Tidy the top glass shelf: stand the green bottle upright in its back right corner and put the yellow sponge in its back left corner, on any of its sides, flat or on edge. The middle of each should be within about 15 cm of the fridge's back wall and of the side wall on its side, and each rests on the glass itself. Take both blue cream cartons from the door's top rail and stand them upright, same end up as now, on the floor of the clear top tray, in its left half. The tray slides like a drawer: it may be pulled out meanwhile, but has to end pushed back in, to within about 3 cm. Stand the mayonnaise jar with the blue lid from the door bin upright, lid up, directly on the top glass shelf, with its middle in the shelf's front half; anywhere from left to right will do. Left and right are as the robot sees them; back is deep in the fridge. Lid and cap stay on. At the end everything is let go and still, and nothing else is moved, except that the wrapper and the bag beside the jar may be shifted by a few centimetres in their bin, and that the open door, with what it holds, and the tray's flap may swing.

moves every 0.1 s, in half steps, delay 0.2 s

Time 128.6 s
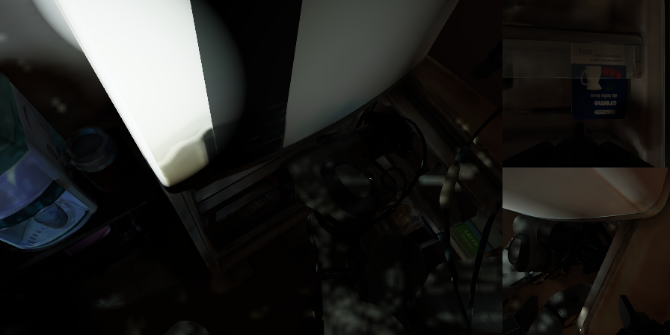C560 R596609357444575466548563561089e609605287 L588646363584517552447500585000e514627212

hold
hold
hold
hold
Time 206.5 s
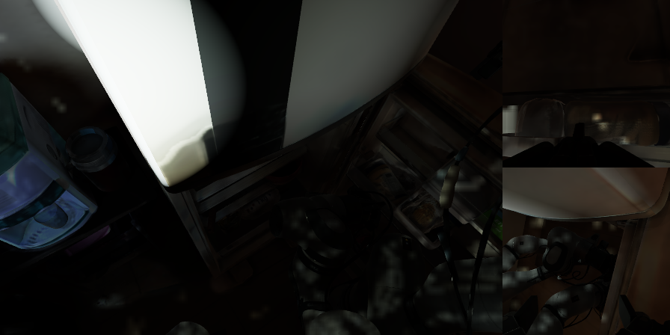C560 R596609357444575466548563561089e609605287 L587704336586543528468501595000e510622213

L469466492498494501500
L474448489497490503500
L484434504495484505500
L493430521494480507500
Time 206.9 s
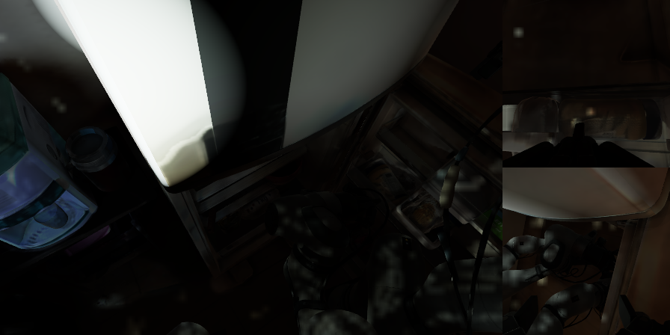C560 R596609357444575466548563561089e609605287 L584702338585544530467500594000e509621213

L492446548494480507500
L491458570496482507500
L494476558497488503500
L499490570497490503500
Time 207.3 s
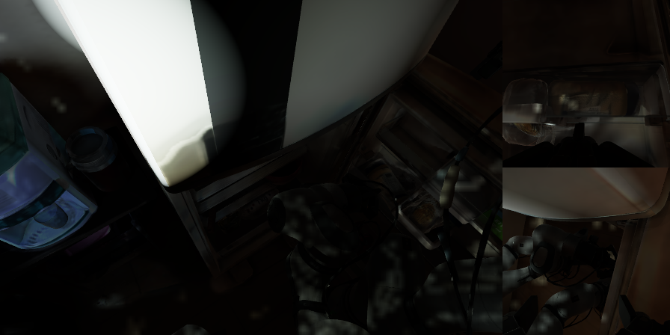C560 R596609357444575466548563561089e609605287 L581692342579548537457500590000e506620209

L507500574497490505500
L512506561497492505500
L525510556497494505500
L534514547497496503500
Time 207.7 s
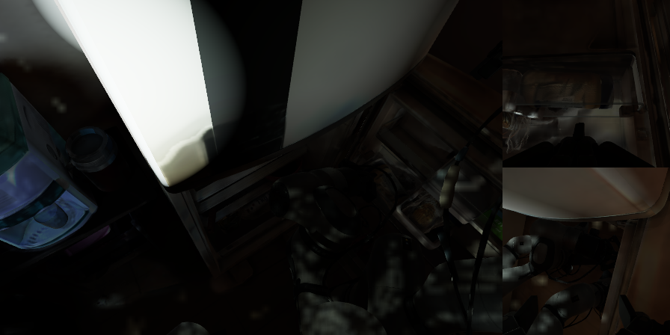C560 R596609357444575466548563561089e609605287 L579689352576551541452500588000e509620215

L535516542497496503500
L534518537499496504500
L531518532
L528518528
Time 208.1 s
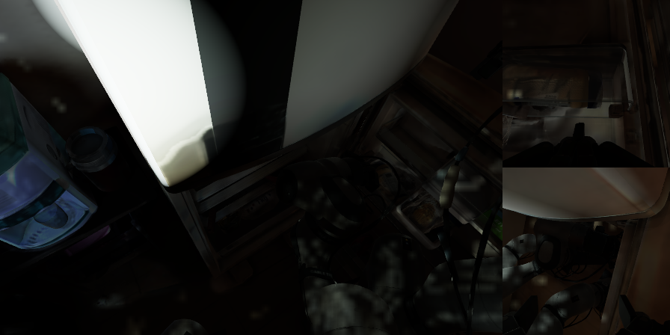C560 R596609357444575466548563561089e609605287 L582690359575552542450502587000e512622220

L527516525
L522512520
L520510517
L520510517
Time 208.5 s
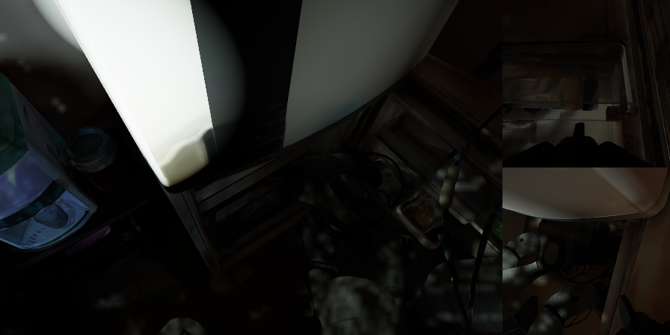C560 R596609357444575466548563561089e609605287 L585692362574553542450501586000e515624223

L522512518
L520512517
L517510514
L514506512
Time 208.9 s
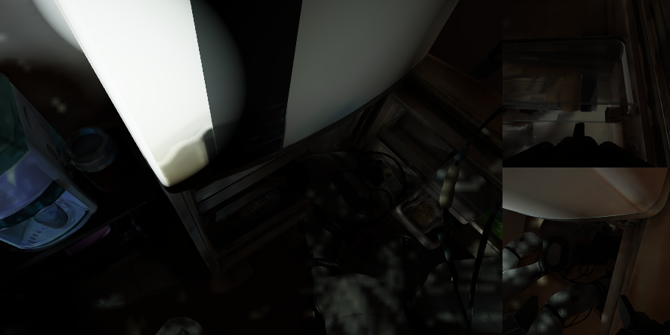C560 R596609357444575466548563561089e609605287 L586692363573553542450501586000e516625225

L512504509
L513504507
L511504507
L507502506
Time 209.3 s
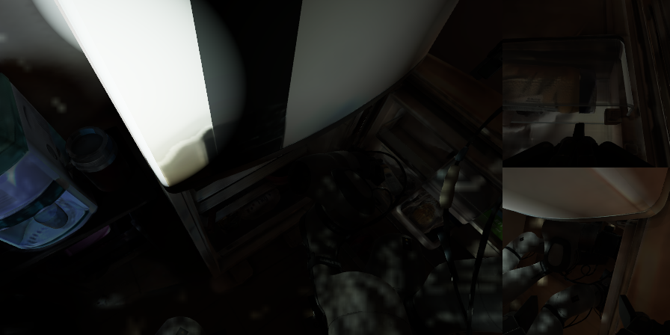C560 R596609357444575466548563561089e609605287 L587693364573554542450501586000e517626225

L503500503
hold
hold
hold
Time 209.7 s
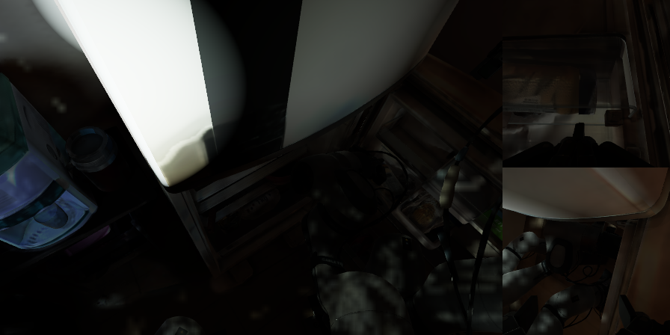C560 R596609357444575466548563561089e609605287 L588694365573553543449501586000e518627226

hold
L505500503500496500500
L515500508500490500500
L522504512500488498500
L526508513500486498500
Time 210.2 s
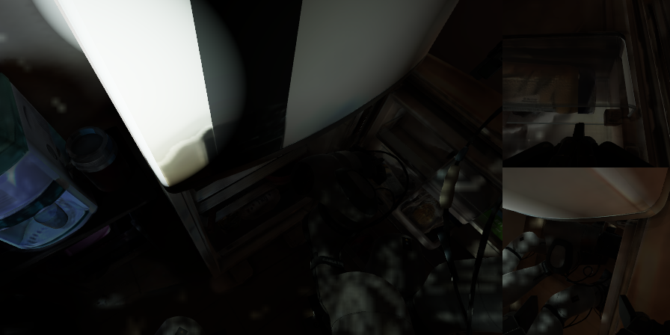C560 R596609357444575466548563561089e609605287 L589693365572553544448501585000e518628226

L523514514500488500500
L521516515502488500500
L515520516502492500500
L509522513
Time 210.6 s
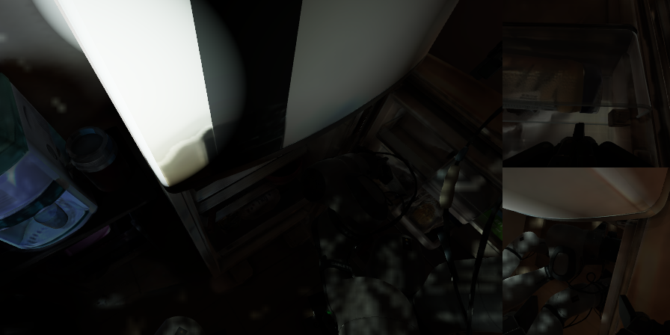C560 R596609357444575466548563561089e609605287 L592694366571552548443501582000e520630225

L504522509
L500520508
L499516506
L495516503
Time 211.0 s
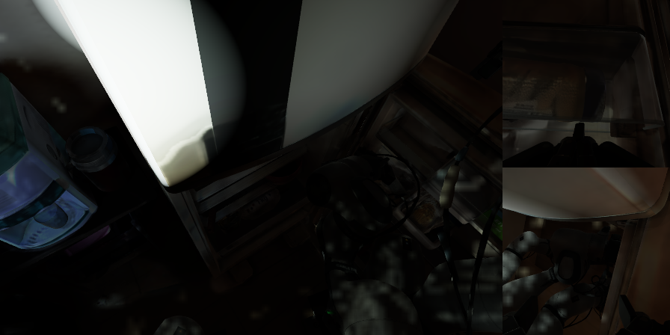C560 R596609357444575466548563561089e609605287 L594697368569552550440501580000e522633226

L490514500499500506500
L484514496498500508500
L479512493496500509500
L474512489495500511500
L468512486493500511500
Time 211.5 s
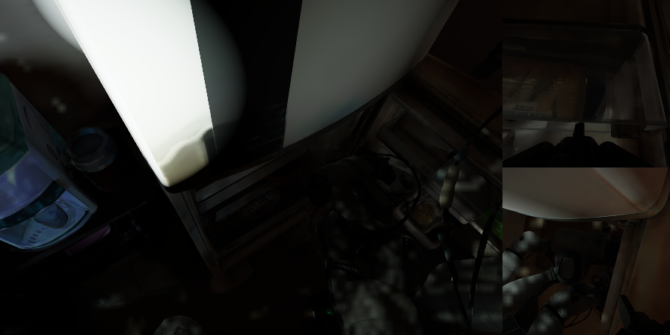C560 R596609357444575466548563561089e609605287 L594697368569551551440502580000e522634226

L467512482493500511500
L464510479493500513500
L463510474491500512500
L460512472491500512500
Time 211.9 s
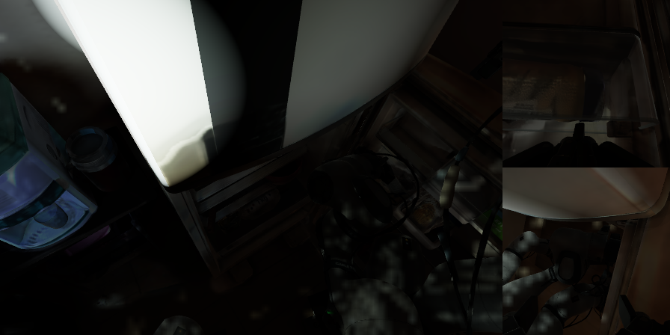C560 R596609357444575466548563561089e609605287 L593697368567554550440501580000e522634226

L460512470491502510500
L459512467489502510500
L459514465489502510500
L464514469490502508500
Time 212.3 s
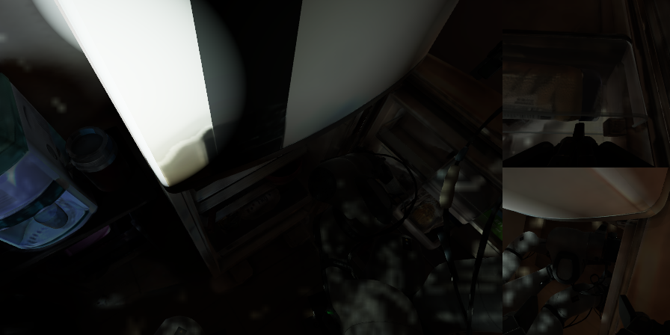C560 R596609357444575466548563561089e609605287 L591697368565558550439500579000e522633225

L470514472492502506500
L474514473493504504500
L476514473493504504500
L478514474493504504500
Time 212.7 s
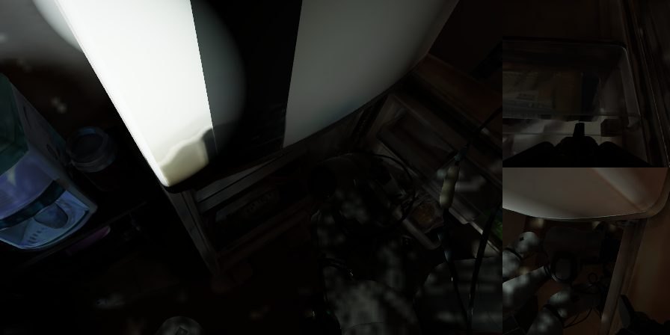C560 R596609357444575466548563561089e609605287 L589697367563560549439500579000e521632224

L478514474493504504500
L479514476493502502500
L486516480494502501500
L494516484
